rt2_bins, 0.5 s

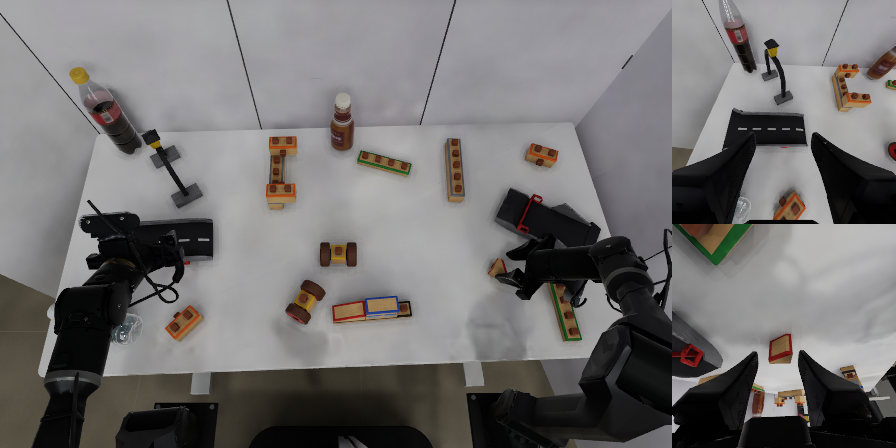R 281 -347 39, 27 41 -87, -83 55 0, 51. L 300 330 182, 73 6 -69, 8 -100 -1, 68. Camera 2 13 852, 43 -1 -90, -2 -100 0

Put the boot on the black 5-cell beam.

0 130 131 119 128 128 128 122 128 128 128 128 128 128 81
